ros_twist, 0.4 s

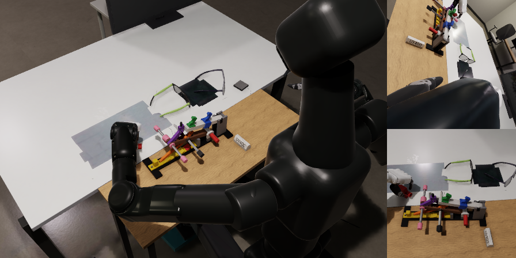R 368 -317 198, 46 75 -47, 74 -3 67, 27, tips -31 84 170, -32 135 177, -33 99 117, -52 101 114, -69 103 109. L 542 222 45, 2 -1 -100, 83 -56 3, 34, tips -7 85 174, -7 138 185, 6 98 122, 25 101 123, 44 103 122. Camera -267 552 1054, 55 -39 -74, -58 -81 0

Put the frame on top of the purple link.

right_twist: {linear: {x: 0.000, y: 0.000, z: 0.000}, angular: {x: 0.00, y: 0.00, z: 0.00}}
right_gripper: {position: 0.032}
right_thumb: {thumb_x: 0.000, thumb_y: 0.000, thumb_z: 0.000}
right_index: {index_x: 0.000, index_y: 0.000, index_z: 0.000}
right_middle: {middle_x: 0.000, middle_y: 0.000, middle_z: 0.000}
right_ring: {ring_x: 0.000, ring_y: 0.000, ring_z: 0.000}
right_little: {little_x: 0.000, little_y: 0.000, little_z: 0.000}
left_twist: {linear: {x: -0.002, y: -0.001, z: -0.032}, angular: {x: 0.00, y: 0.00, z: 0.00}}
left_gripper: {position: 0.040}
left_thumb: {thumb_x: 0.000, thumb_y: 0.000, thumb_z: 0.000}
left_index: {index_x: 0.000, index_y: 0.000, index_z: 0.000}
left_middle: {middle_x: 0.000, middle_y: 0.000, middle_z: 0.000}
left_ring: {ring_x: 0.000, ring_y: 0.000, ring_z: 0.000}
left_little: {little_x: 0.000, little_y: 0.000, little_z: 0.000}
